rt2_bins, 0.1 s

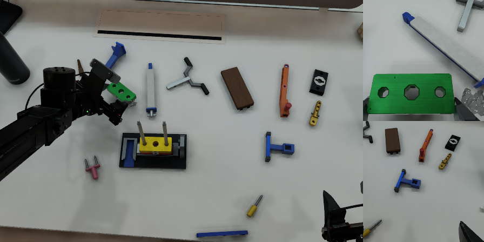R 284 -290 210, 81 13 -57, 16 -99 1, 86. L 552 186 42, 60 -49 -63, -61 -79 2, 76. Camera 149 0 765, 42 2 -91, 5 -100 0

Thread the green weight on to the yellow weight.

0 128 128 128 128 128 128 8 123 117 148 129 132 136 155
